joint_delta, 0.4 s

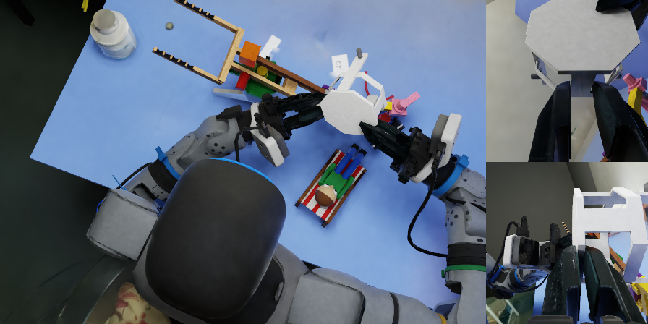R joints -21 -71 22 -2 91 7 68, 256 -117 258, 20 97 15, 92 -13 -36, 5. L joints -14 17 -22 -21 28 -14 -17, 273 -48 232, 53 -80 29, -38 -53 -76, 16. Camera -14 -32 1008, 20 8 -98, 36 -93 0

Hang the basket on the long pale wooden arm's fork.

R500500500500500500501495 L500499500500500500499514
